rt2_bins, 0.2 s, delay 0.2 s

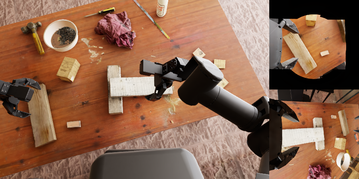R 408 -10 64, 1 51 -86, 100 -2 -1, 108. L 323 460 82, -5 -18 -98, -98 21 1, 108. Camera 146 -5 855, 29 5 -96, 1 -100 -5

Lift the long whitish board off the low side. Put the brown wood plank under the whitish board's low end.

0 129 130 125 127 128 131 0 121 131 120 150 117 84 0
